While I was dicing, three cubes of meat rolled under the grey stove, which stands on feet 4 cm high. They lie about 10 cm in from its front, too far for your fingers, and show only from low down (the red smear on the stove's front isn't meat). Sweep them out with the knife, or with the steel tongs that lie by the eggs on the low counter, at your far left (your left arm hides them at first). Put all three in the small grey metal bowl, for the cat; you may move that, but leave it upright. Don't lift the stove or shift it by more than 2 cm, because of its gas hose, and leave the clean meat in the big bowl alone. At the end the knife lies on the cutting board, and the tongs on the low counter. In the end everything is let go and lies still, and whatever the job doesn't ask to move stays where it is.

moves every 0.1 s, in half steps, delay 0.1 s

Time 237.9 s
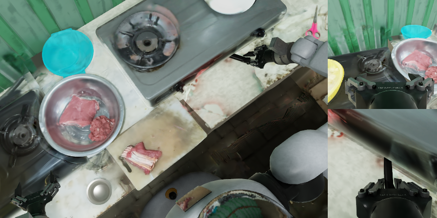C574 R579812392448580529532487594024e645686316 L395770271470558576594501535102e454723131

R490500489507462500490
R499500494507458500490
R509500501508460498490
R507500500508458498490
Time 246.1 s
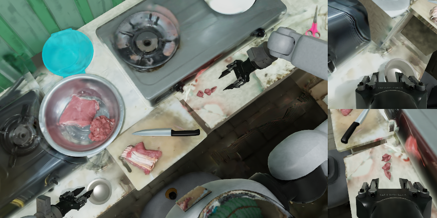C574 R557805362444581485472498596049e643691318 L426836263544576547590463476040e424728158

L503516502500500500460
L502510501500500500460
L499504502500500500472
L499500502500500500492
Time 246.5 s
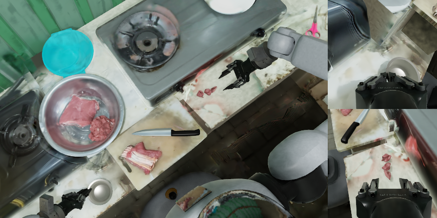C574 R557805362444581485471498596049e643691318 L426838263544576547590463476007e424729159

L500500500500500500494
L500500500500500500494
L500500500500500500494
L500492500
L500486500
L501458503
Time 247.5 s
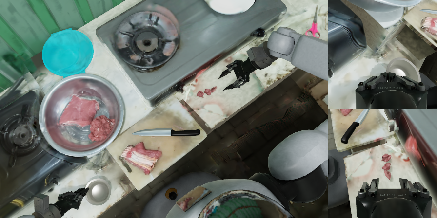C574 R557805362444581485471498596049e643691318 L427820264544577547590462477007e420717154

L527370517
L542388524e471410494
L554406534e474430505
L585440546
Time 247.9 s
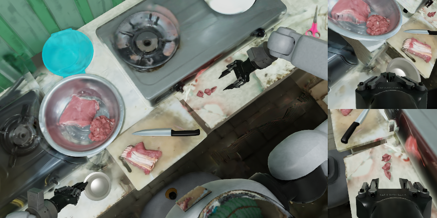C574 R557805362444581485471498596049e643691318 L434797269544577547590463477007e415705153

L604464564
L625480575
L626486581
L628494575
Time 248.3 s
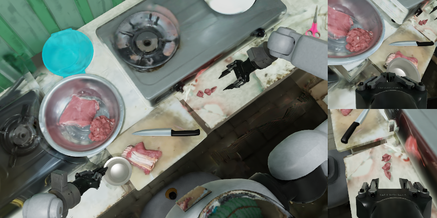C574 R557805362444581485471498596049e643691318 L456793284543576548590463477007e412710163

L629494576
L628498575
L625500575
L625504575
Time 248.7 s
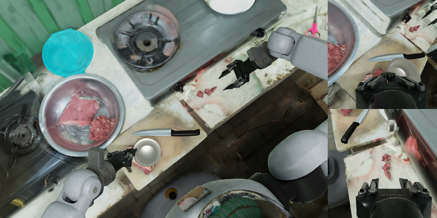C574 R557805362444581485471498596049e643691318 L482793300544577547590463476007e408719186

L619506577
L619508577e537566629
L616510579e548556631
L612514577
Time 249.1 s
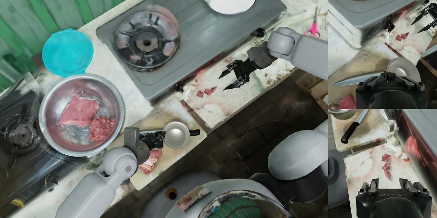C574 R557805362444581485471498596049e643691318 L507794317545576547590463475007e415733211

L609516575
L597524567
L586532563e558510595
L565540550e541496582
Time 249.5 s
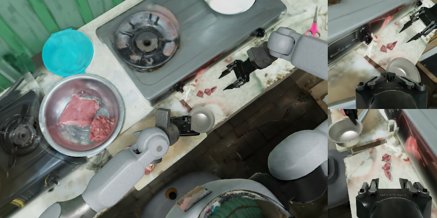C574 R557805362444581485471498596049e643691318 L530798331545576547589462475007e428741232

L549538542
L531530526
L520518517e507480538
L507510507e495476527
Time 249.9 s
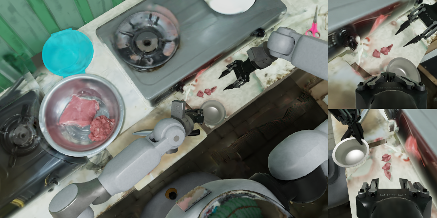C574 R557805362444581485471498596049e643691318 L538804337545576547589462476007e434741242

L500502504
hold
hold
hold
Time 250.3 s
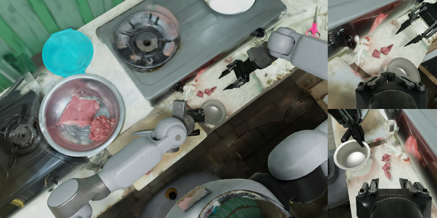C574 R557805362444581485471498596049e643691318 L538804337544576547590463476007e434738245

L500504500
L500510500
L500514500e493478519
L500516500e491474522
L496514502
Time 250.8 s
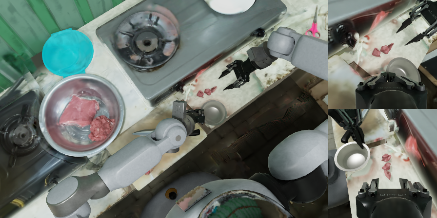C574 R557805362444581485471498596049e643691318 L538806337544576547590463476007e433737246

L498514499
L500510500
L503510499e498484515
L501506498500500500524e496484514
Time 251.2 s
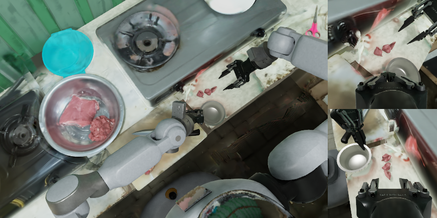C574 R557805362444581485471498596049e643691318 L538808337545576547589462476007e433735248

L497502501501500503524
L498502499499500502519
L500500500500500500505
hold
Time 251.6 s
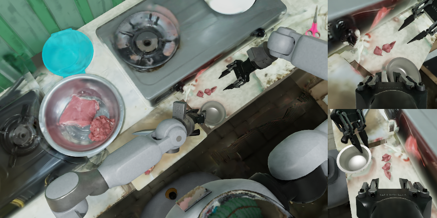C574 R557805362444581485471498596049e643692318 L538809337544576547590463476029e432734249

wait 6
R498504499500496500500 L497492498
R497508498500490500500 L493482496
R489514498500484500500 L477456488500500500505
R486522500500480500500 L463434480500500500505
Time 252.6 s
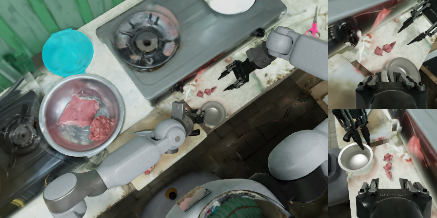C574 R556807361446582480464499593049e642695319 L535805336544577547590463476030e428731247

R480528497500482500500 L443418462502500501505e433446468
R480530497500488500500 L435408445503502502500e421434453
R483528494500494500494 L416418431510504506500
R485526493500498500494 L406426420514504508500
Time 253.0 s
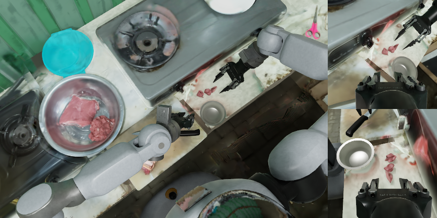C574 R552812361448582475455499589048e638701322 L519789326542576549591466476035e415720235

R490518494500500500460 L395444411517506515500
R496512495500500500460 L393452410522506518500
R499508497500500500467 L389460405522506518500
R501504498500500500486 L391460406522506518500
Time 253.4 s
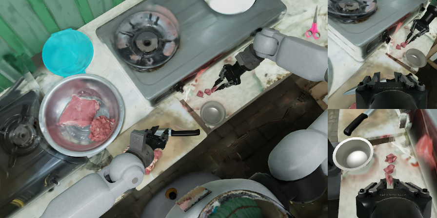C574 R550815360448581475455498589012e637703322 L494780309533573560594483469035e402707207

R501502498500500500488 L401466417520504517500
R503502499500500500488 L413470427517504515500
R503502499500500500488 L441480451513502510500
L464488471508500505500
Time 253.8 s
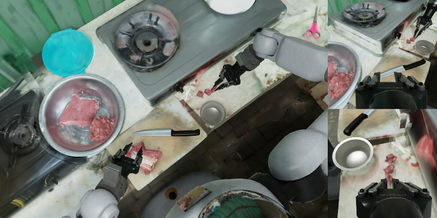C574 R550815360447581475455498589012e637703322 L474774295526568568594498466035e401694178

L488494485
L497498493
hold
hold
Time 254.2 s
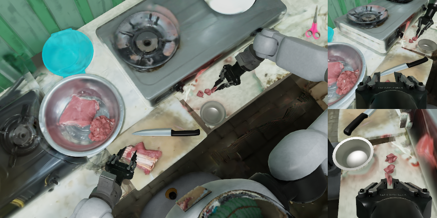C574 R551815360448581475455498589012e637702322 L473773293526567569594500465035e403691171

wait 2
R500494500
R500486500
R496466491500502500490
R493450484
R486442465500506500490
R481442448500508500490
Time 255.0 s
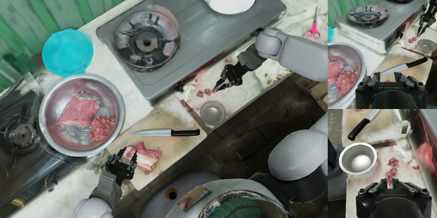C574 R550807357447582477458499591012e641696320 L473773293526567569594499465035e403691171

R477456420500508500490
R474470406499510502490
R476488403497508501490
R479498412498506499490
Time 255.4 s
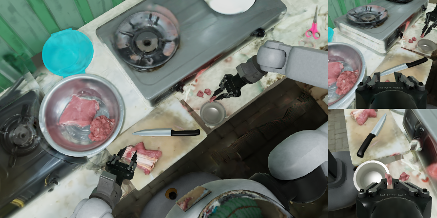C574 R546801341446582482466498594012e645687315 L473773293526567569594499465035e403691171

R484498436499504502490
R490498456
R497498482
R498498492
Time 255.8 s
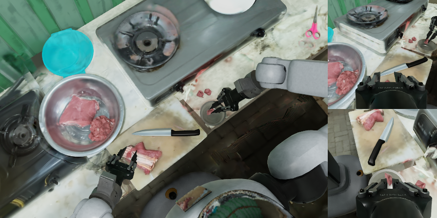C574 R544801332445581482467498595012e647683314 L473773293526567569594499465035e403691171

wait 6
R499506502
R499510502
R500526500
R499538497
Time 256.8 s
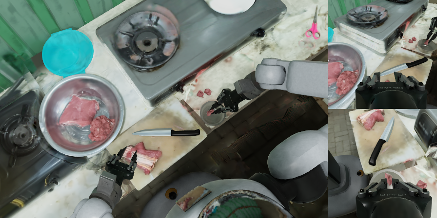C574 R544803332445582483468498595012e646685315 L473773293526567569594499465035e403691171

R499542497
R498542499
R498530499500502500518
R499520497498502499519
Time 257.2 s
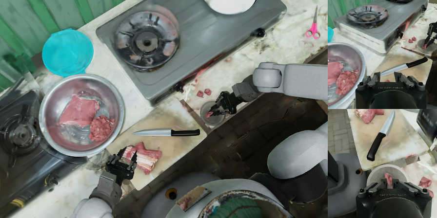C574 R544811332445582483468498595014e645689316 L473773293526567569594499465035e403691171

R499510497498500499515
R498504499
hold
hold
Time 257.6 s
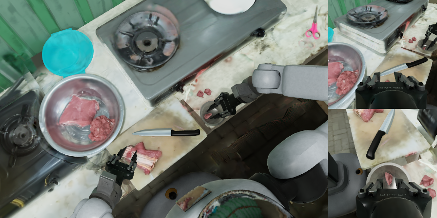C574 R544812332445582483468499595029e645689316 L473773293526567569594499465035e403691171

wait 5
R500490500
R501478503
R505462522
R509452539502502501500
R517460574502506501511
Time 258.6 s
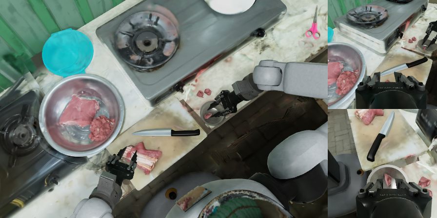C574 R545806335445582482469499595029e645688316 L473773293526567569594499465035e403691171

R525474596502508501511
R526496606503510499515
R522510594503508499509
R514512565502506501508
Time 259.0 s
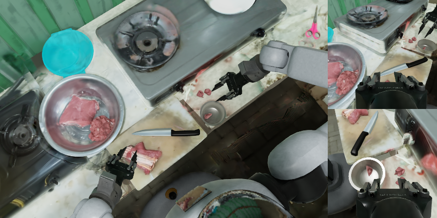C574 R550804353444582485473499596046e645688316 L473773293526567569594499465035e403691171

R510510544
R504504519
R500500507
hold
